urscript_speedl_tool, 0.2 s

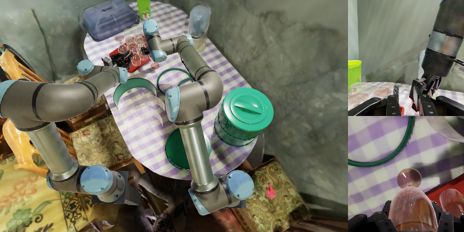R -126 942 931, -6 94 34, -98 0 -17, 63. L -254 850 845, 58 0 82, 82 0 -58, 26. Camera 1071, 0 89 46, 100 0 0

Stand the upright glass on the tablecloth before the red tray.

speedl(in_tool([0.012, 0.000, 0.033, 0.00, 0.00, 0.00]), a=5) # right
rq_move(189) # right
speedl(in_tool([0.000, 0.000, 0.000, 0.00, 0.00, 0.00]), a=5) # left
rq_move(177) # left
